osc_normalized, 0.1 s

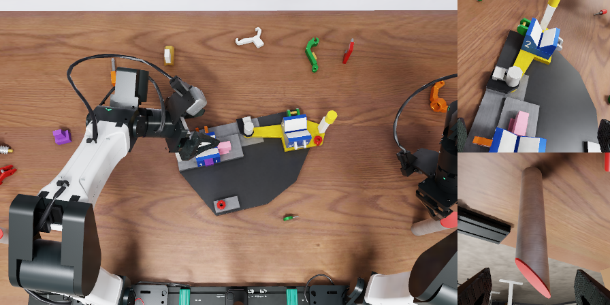R 184 -408 161, -37 -29 -88, 56 -83 3, 59. L 356 71 152, 16 -83 -53, -89 -36 29, 93. Camera 41 24 908, 32 0 -95, 0 -100 0

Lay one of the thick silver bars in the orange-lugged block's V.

[-0.008, 0.000, -0.001, 0.004, 0.008, 0.024, -0.25, 0.000, 0.000, 0.000, 0.000, 0.000, 0.000, -0.97]
